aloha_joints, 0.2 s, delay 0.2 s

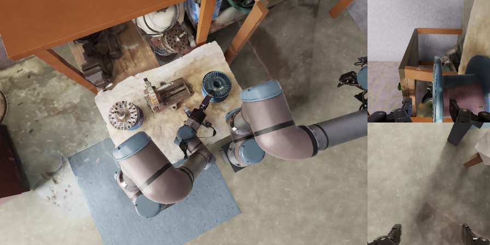R joints -10 -95 97 -93 -90 -40, 55 -734 645, 0 -1 -100, 86 52 0, 88. L joints 14 -69 133 -64 72 90, 349 -244 450, 54 -84 0, 0 0 -100, 58. Camera 110 35 1559, 15 -7 -99, -45 -90 0
[0.240, -1.207, 2.326, -1.116, 1.257, 1.577, 0.67, -0.167, -1.654, 1.701, -1.617, -1.570, -0.702, 1.00]

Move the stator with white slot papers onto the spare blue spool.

[0.168, -1.535, 2.400, -0.861, 1.176, 1.577, 0.73, -0.167, -1.654, 1.701, -1.617, -1.570, -0.702, 1.00]
